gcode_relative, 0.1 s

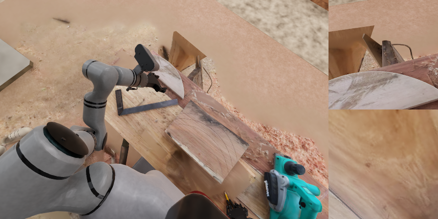R 161 -257 11, 27 42 -86, -84 54 0, 6. L 336 323 124, 56 -16 -81, -27 -96 0, 64. Camera 126 122 721, 21 17 -96, 68 -74 2

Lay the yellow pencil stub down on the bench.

T1 G91 G1 X0.0 Y0.0 Z0.0 A-0.1 B0.1 C0.1 S0.0
